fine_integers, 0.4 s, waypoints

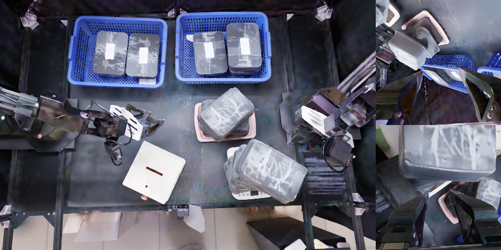R -137 -308 268, -37 45 -82, 47 84 25, 30. L -30 77 191, 18 -67 -72, 55 68 -49, 59. Camera -208 -14 952, 20 -1 -98, -3 -100 1
-13691,-30847,26809,-5658,-25478,-5157,3025,-2957,7682,19122,6694,25288,-9084,5894

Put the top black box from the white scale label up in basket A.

-13701,-30850,26815,-5645,-25472,-5158,3000,-11493,1507,20870,14234,17933,-6769,5960
